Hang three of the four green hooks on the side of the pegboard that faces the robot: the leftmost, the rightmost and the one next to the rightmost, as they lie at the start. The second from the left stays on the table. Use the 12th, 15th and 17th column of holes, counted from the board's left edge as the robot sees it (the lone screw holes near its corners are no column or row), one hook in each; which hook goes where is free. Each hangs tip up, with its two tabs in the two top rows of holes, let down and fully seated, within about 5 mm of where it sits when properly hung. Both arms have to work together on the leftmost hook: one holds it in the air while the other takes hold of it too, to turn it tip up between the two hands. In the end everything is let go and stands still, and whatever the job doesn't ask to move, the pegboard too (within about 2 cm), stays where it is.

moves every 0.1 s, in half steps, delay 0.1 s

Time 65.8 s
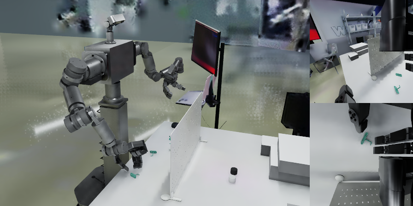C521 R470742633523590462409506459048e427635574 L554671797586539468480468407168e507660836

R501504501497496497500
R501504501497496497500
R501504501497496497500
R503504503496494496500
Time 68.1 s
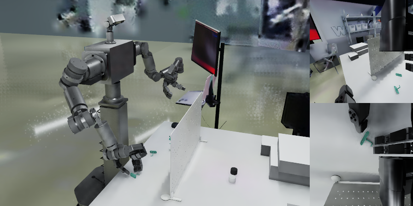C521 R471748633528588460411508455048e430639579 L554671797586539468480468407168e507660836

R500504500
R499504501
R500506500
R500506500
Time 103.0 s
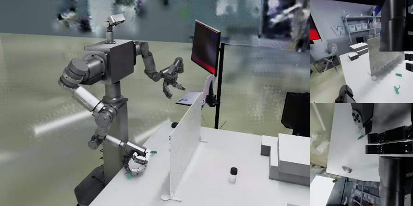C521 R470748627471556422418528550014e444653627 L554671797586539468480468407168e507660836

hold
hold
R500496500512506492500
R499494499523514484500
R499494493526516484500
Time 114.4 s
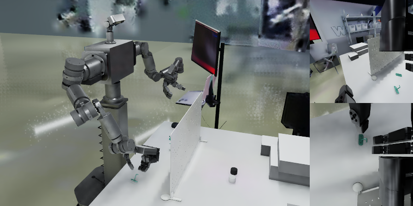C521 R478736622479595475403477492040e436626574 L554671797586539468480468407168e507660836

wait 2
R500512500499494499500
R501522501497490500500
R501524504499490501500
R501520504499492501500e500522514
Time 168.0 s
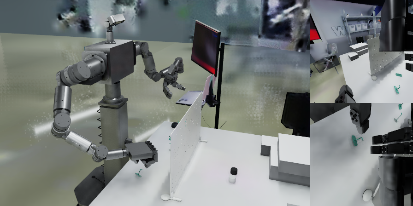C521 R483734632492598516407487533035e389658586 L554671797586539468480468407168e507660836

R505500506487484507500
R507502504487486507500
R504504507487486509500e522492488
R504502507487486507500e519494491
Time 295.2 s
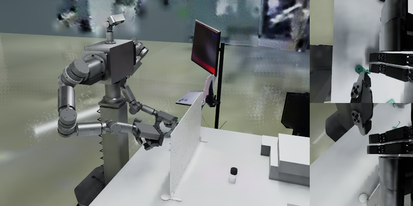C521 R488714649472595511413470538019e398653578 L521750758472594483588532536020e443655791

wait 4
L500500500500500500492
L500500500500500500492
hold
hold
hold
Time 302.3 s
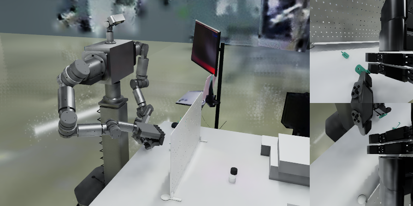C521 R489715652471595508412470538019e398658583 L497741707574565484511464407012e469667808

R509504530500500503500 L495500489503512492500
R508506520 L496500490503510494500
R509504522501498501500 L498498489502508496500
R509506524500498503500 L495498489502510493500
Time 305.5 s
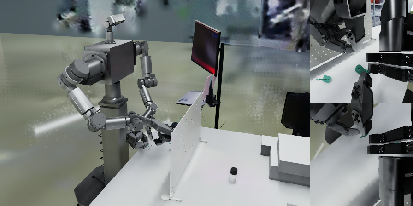C521 R504728690457590498414459532019e425666619 L491739694578547459466478409012e483663797

R505506514500498503500e503500524
R504506513
R504508513
R504508510499498501500
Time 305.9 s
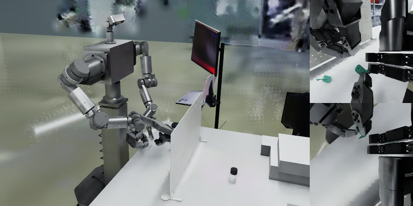C521 R505730693455589497415458531019e427666623 L491739694578547459466478409012e483663797

R503506509
R504506507499498501500
R503506506
R504504507499500501500
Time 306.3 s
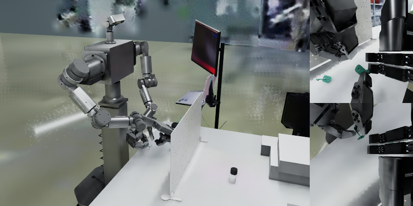C521 R505731694454589496415458530019e429665624 L491739694578547459466478409012e483663797

R501504507e501500518
R503504506
R503504506500500503500
R501504504
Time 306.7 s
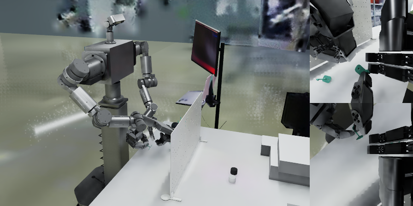C521 R506732696453588495415457531019e429664626 L491739694578547459466478409012e483663797

R501502504
R501504504
R503502503499498501500
R503502503
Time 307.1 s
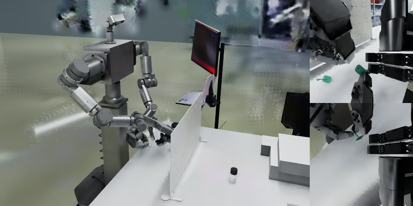C521 R506733697453588495415456530019e430664628 L491739694578547459466478409012e483663797

R501502504e494502517
R500504503e491502517
R498504507
R501502504
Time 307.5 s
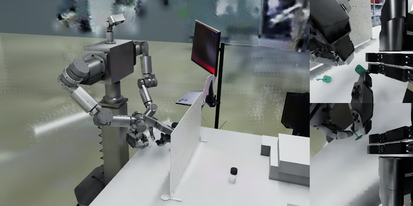C521 R506733697453588493415457530019e430664629 L491739694578547459466478409012e483663797

R501502504
R501504504499498501500
hold
hold
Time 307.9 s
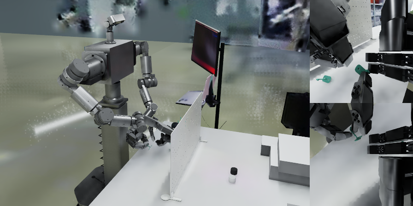C521 R506734698452588493415456530019e431663630 L491739694578547459466478409012e483663797

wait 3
R497502497
R494504497
R494504497
R494506497
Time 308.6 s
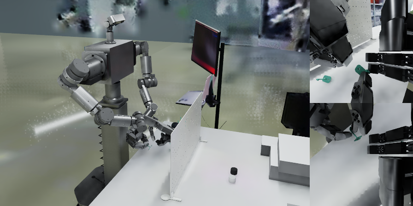C521 R506734698452588493415456530019e431663630 L491739694578547459466478409012e483663797

R494506497
R496504498
R497504497
R497504497e488504508
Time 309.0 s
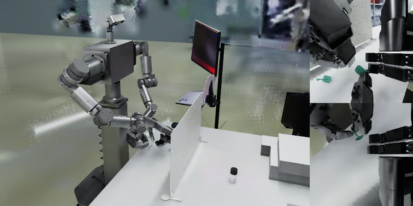C521 R505735697452588493415456530019e430664630 L491739694578547459466478409012e483663797

R496504498e488504511
R494502503
R497504500
R497504500
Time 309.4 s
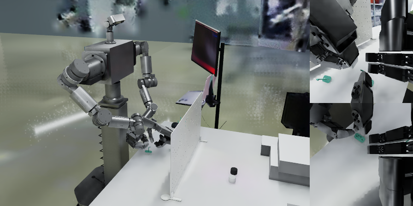C521 R504736697452588493415456530019e429665630 L491739694578547459466478409012e483663797

R497504500
R499502499
R497502500
R496504498
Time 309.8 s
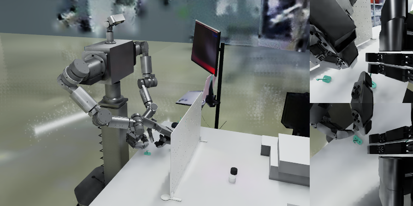C521 R504736697452588493415456530019e428665630 L491739694578547459466478409012e483663797

R496504498
hold
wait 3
R507498496 L497500511
R513494493 L494502522
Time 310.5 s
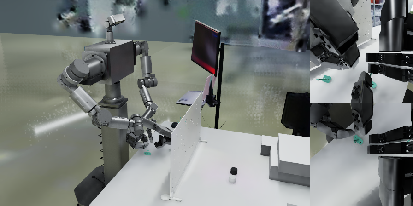C521 R503737697452587493415456529019e429665630 L491739694578547459465478409012e482663798

R514494489 L492504529
R514494489 L492502529
R514494489 L492502529
R513494491 L492502524
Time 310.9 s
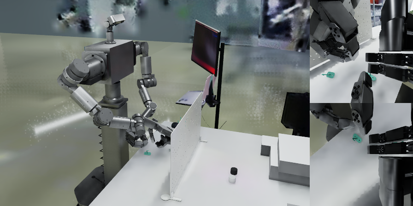C521 R507735695452588493415456530019e430664629 L489739701578547459465478409012e481665804

R507496496 L498502524
Re493502512 L503500527
Re490504512 L503500530
L502500528
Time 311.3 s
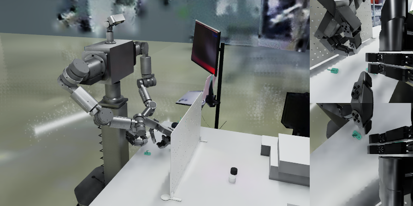C521 R508735693453588492415457530019e431664629 L489739706578547459465478409012e480666810

L503500527
L503500524
L506500524
L510500526
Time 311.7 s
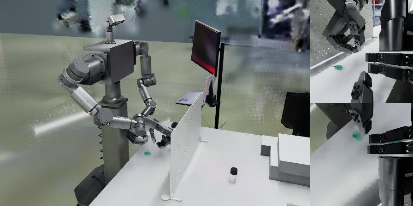C521 R508735693452588492415456530019e430664629 L490739711578547459465478409012e480667815

L510498529
L509498527
L509500527
L508500523
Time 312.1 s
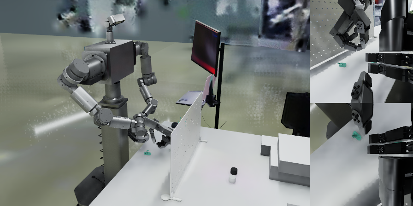C521 R508735693452588492415456530019e430664629 L492739716578547459465478409012e481667820

L511498523
L512498524
L513498526
L513498526
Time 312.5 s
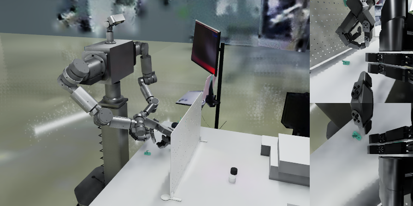C521 R508735693452588492415456530019e430664629 L494738722578547459465478409012e482667825

L515498525
L512498522
L512498522e495500513
L513498523e497500514
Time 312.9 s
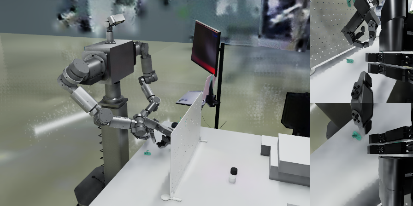C521 R508735693452588492415456530019e430664629 L497737726578547459465478409012e483666829

L518498525
L518498525
L516498523
L513498520
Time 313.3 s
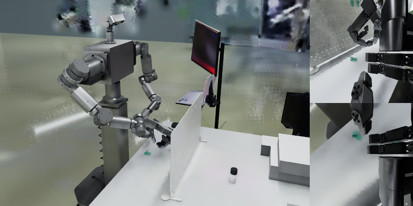C521 R508735693452588492415456530019e430664629 L500737732578547459465478409012e483666832

R495500494497494494506 L511494517498488510500
R492498488493486487506 L509492516498476521500
R489500486492484486505 L508490514501472524500
R489502486491484487500e481508485 L509490513501472524500
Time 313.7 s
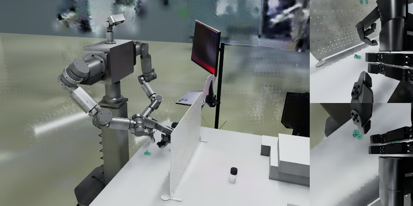C521 R506735692460590486410464524028e429665626 L502735735577557470482475405012e481665835

R486502488491484487500e479510489 L509488513498474524500
R483502494495486489500 L509488513498472524500
R485504492493484487505 L511488512499472523506
R485506492491482487505 L511488512499474523506
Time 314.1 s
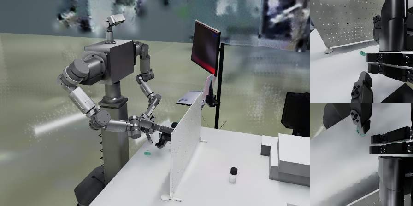C521 R503735690471593477405474515033e426666622 L504733737570570485506472404016e476665838

R485506492489482486500e483506485 L512488510499472523500
R483506494492484486500e481506488 L512488510498472524500
R476508501495486489500 L511486509498472524500
R477510496491484487500 L514486509501472524500
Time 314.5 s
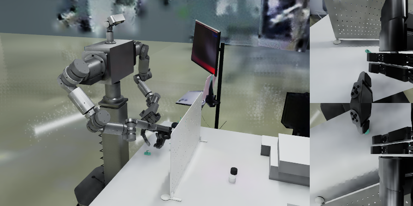C521 R500736689486593466401486504034e422667619 L507730739558581498531475408018e472665839

R476510501493484487500 L514486509499474523500
R476512503495484489500e442516535 L515486508499474523500e473502495
R473514506495484489500e439514540 L515484508498472524500e472502493
R471512508495486489500 L517482506498472524500
